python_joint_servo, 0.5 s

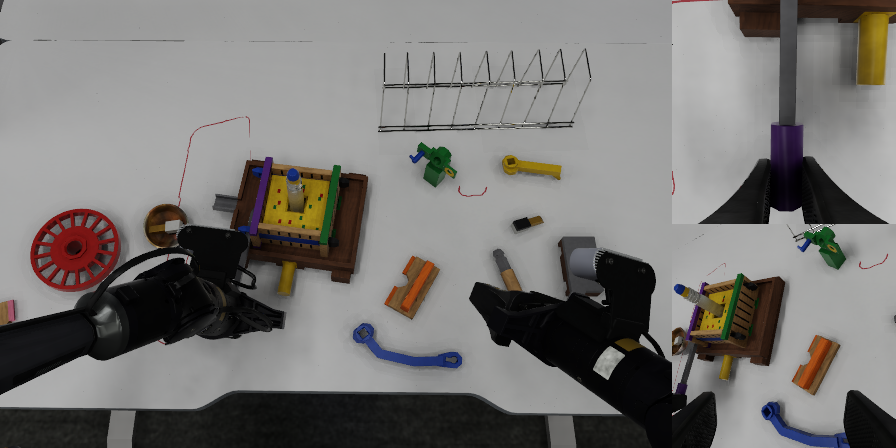R joints 21 42 -25 14 29 26, 204 -184 210, 64 44 -63, 4 -84 -55, 69. L joints -44 92 -40 14 31 -47, 227 136 60, 23 -5 -97, -14 -99 2, 15. Camera -7 -10 853, 42 1 -91, 2 -100 -1
right.servo_j([0.365, 0.728, -0.441, 0.239, 0.514, 0.449])
right.gripper.move(0.069)
left.servo_j([-0.773, 1.599, -0.696, 0.251, 0.537, -0.827])
left.gripper.move(0.015)

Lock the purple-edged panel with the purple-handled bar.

right.gripper.move(0.070)
left.servo_j([-0.739, 1.635, -0.744, 0.234, 0.543, -0.782])
left.gripper.move(0.000)
